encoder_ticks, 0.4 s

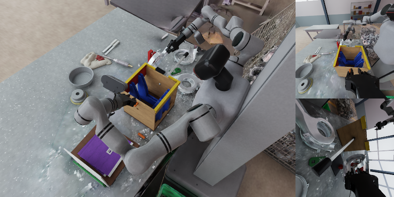R joints 27 73 -89 -35 -62 -89 -4, 408 -296 184, 37 76 -53, 32 43 84, 22. L joints -31 -54 87 74 56 98 -111, 322 212 329, 7 -72 -69, -100 -5 -4, 27. Camera -27 595 1090, 31 -46 -83, -83 -56 0
2352,2881,1031,1653,1339,1039,1997,22,1694,1437,3034,2887,2682,3165,783,27

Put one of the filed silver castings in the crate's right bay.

2346,2847,1041,1689,1350,993,1979,23,1591,1437,3039,2861,2662,3187,776,26
